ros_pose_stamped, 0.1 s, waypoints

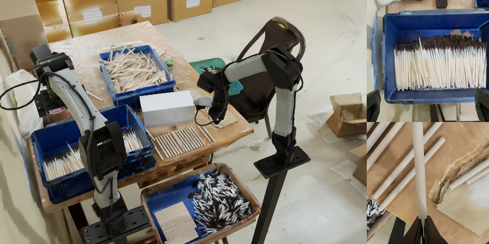R 284 -195 65, 9 1 -100, 73 -68 6, 5. L 273 373 344, 48 0 -88, 1 -100 0, 98. Camera -587 363 981, 68 -31 -67, -42 -91 0
right_pose: {position: {x: 0.2843, y: -0.1952, z: 0.0655}, orientation: {x: 0.917, y: 0.397, z: 0.042, w: 0.013}}
right_gripper: {position: 0.0054}
left_pose: {position: {x: 0.2728, y: 0.3731, z: 0.3437}, orientation: {x: -0.969, y: -0.007, z: -0.248, w: 0.001}}
left_gripper: {position: 0.0982}

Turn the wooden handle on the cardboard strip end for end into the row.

right_pose: {position: {x: 0.2851, y: -0.1516, z: 0.0598}, orientation: {x: 0.980, y: 0.197, z: 0.036, w: -0.016}}
right_gripper: {position: 0.0000}
